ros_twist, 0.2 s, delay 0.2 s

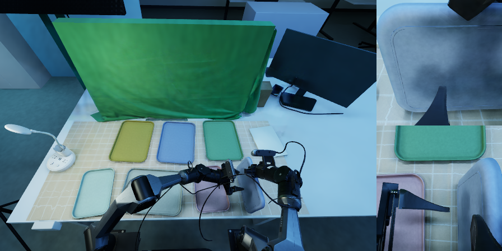R 262 -348 182, 52 8 -85, 3 -100 -8, 24. L 234 -294 110, 1 -91 -41, -100 -3 3, 76. Camera -43 -36 870, 63 -2 -78, 0 -100 2

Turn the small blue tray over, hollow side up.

right_twist: {linear: {x: -0.007, y: -0.003, z: 0.000}, angular: {x: 0.09, y: -0.04, z: -0.03}}
right_gripper: {position: 0.023}
left_twist: {linear: {x: 0.001, y: 0.000, z: 0.005}, angular: {x: 0.00, y: 0.00, z: 0.00}}
left_gripper: {position: 0.076}
